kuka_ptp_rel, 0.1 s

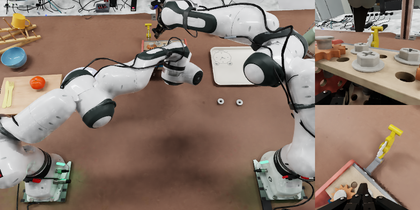R joints 32 47 6 -66 15 131 -14, 644 15 180, 9 38 -92, 69 -69 -22, 0. L joints -61 68 6 -55 63 105 -111, 604 7 83, 75 49 -43, 48 -87 -16, 32. Camera -188 -2 1049, 44 2 -90, -1 -100 -2

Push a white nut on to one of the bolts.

L: PTP_REL {A1 -0.03, A2 -0.08, A3 0.02, A4 -0.10, A5 0.01, A6 -0.03, A7 -0.02}
L: GRIP(0.0)
